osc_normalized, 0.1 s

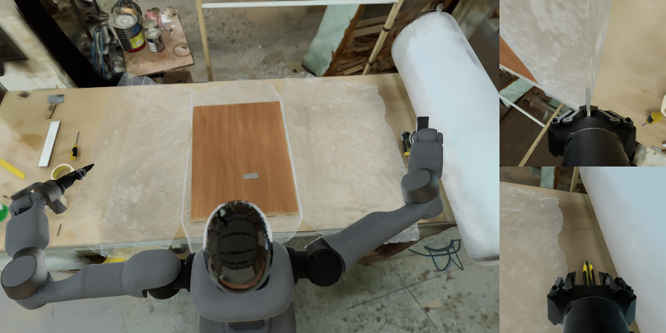R 603 -815 108, 61 -34 -72, -22 -94 26, 46. L 519 642 113, 80 -35 -49, 8 86 -50, 7. Camera -144 -11 1209, 49 -3 -87, -6 -100 0

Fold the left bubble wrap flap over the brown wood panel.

[0.000, 0.000, 0.000, 0.000, 0.000, 0.000, 0.12, 0.000, 0.000, 0.002, -0.001, -0.004, 0.001, 1.00]
